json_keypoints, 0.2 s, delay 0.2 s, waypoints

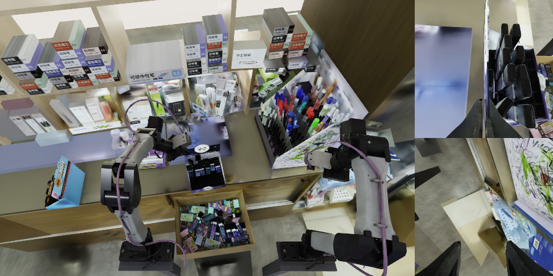R 222 -351 283, 21 -4 -98, 95 -24 21, 40. L 377 158 158, 12 -74 -67, -98 -18 3, 2. Camera -133 43 1016, 56 3 -83, 0 -100 -3
{"right": {"points": [197.5, -347.0, 400.7, 194.0, -343.9, 277.1, 250.9, -358.6, 289.7]}, "left": {"points": [362.9, 246.1, 238.4, 366.0, 155.7, 158.8, 387.4, 159.7, 158.0]}}

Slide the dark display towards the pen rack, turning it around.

{"right": {"points": [197.0, -346.3, 400.8, 193.2, -343.7, 277.2, 250.0, -358.4, 289.7]}, "left": {"points": [377.7, 177.9, 240.1, 384.3, 89.1, 159.0, 403.8, 93.2, 158.5]}}
